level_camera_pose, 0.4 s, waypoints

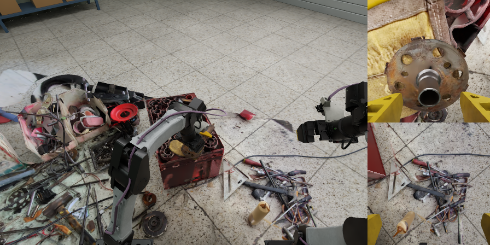R 433 518 406, 0 88 48, 100 0 0, 94. L 20 684 492, 14 98 16, 76 0 -65, 54. Camera 1007, -1 74 67, 100 2 0
R608630351500588548600500500094 L505671373514598516576500435054

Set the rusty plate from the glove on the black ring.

L506674375515597517576500435054
